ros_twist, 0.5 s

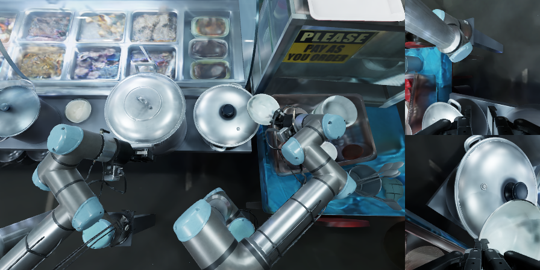R 451 -445 346, 39 28 -88, 71 52 48, 3. L 270 51 455, 0 -52 -86, 0 86 -52, 26. Camera 112 -132 1242, 30 -1 -95, -1 -100 0

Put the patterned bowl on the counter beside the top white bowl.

right_twist: {linear: {x: -0.114, y: 0.285, z: 0.069}, angular: {x: 0.00, y: 0.00, z: 0.73}}
right_gripper: {position: 0.000}
left_twist: {linear: {x: 0.000, y: 0.000, z: 0.000}, angular: {x: 0.00, y: 0.00, z: 0.00}}
left_gripper: {position: 0.026}
